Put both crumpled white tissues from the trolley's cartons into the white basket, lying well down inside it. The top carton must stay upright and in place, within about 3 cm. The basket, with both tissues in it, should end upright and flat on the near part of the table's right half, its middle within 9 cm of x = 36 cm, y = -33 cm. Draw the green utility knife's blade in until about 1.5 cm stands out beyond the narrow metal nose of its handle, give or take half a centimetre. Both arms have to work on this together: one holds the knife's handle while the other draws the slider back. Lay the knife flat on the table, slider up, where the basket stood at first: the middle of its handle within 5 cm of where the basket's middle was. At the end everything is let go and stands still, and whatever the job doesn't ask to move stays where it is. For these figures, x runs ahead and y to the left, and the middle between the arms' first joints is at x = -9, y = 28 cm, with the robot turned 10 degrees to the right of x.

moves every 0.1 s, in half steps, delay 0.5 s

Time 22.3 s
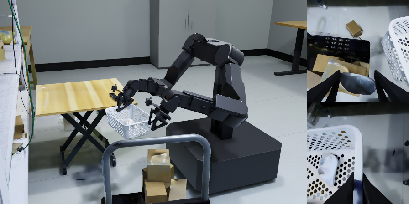C520 R451669669451572451450522583011e509657756 L496657594440579485469494595058e600639599

L444512567501504492500
L458532545
L469548533
L484566515e491508512
L495586509e504514508
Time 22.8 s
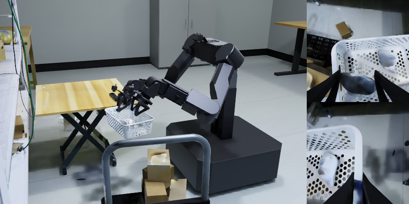C520 R451669669451572451450522583011e509657756 L475652622444582485463491592058e571641609

L503594503496500492500
L504590495500498494500
L500574500
L499562504
L495534509501498498517
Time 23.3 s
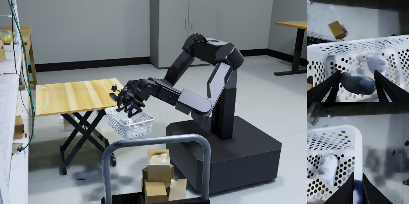C520 R451669669451572451450522583011e509657756 L467661631444582487464490593058e563641613

L493516512503500499517
L493504512500502500511
L494504511
L495504509
L493502508
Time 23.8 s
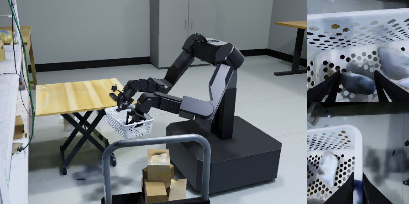C520 R451669669451572451450522583011e509657756 L469678629446583486463492593060e567646615

L497472509
L502438507
L501392509
L498354506496504511500
L515364505491508518495
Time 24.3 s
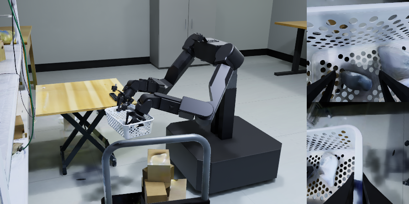C520 R451669669451572451450522583011e509657756 L469679630446583486464492593073e566647615

L534394512488510521495
L569428540484520526492e552478455
L593444559481528534492e573492456
L612464568480532531492
L609468569483530530492
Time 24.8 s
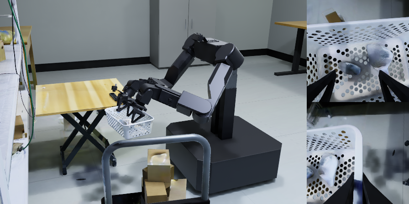C520 R451669669451572451450522583011e509657756 L471663634448584489464490593073e565642613

L583470560487526523492
L562474539491518518492
L533484516494508511492
L519496507497504503492
L508496496497500501492
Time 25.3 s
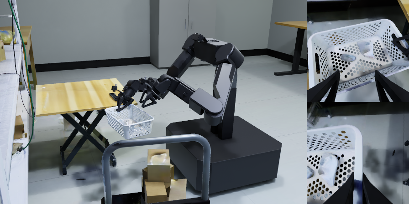C520 R451669669451572451450522583011e509657756 L488648644427567489481496598058e577640605

L506498496497500501492
L506498496497500501492
L506498496497500501492
L505498498498500499492
L503500499498500499492
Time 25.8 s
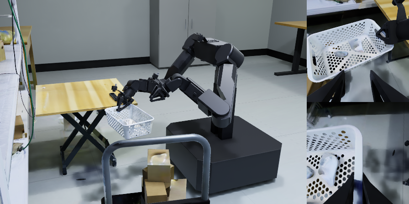C520 R451669669451572451450522583011e509657756 L497645651419559494492499600042e584642603

L500498500498502499492
L501498498500500500492
L501498498500500500492
L500498500500500500492
L498498499500500500494
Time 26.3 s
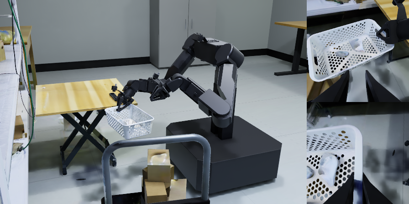C520 R451669669451572451450522583011e509657756 L498645651419559494492500600026e585641603

L498498499500500500495
L498496499500500500495
L500498500500500500495
hold
hold
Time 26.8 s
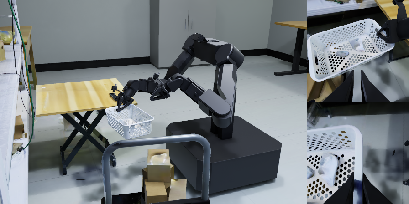C520 R451669669451572451450522583011e509657756 L498645651419559493492500600010e585641603

hold
R501470504 L500500500500500500506
R499440508
R491394512
R489372519496500505490
R488388534494504504490
R487416548496510505490
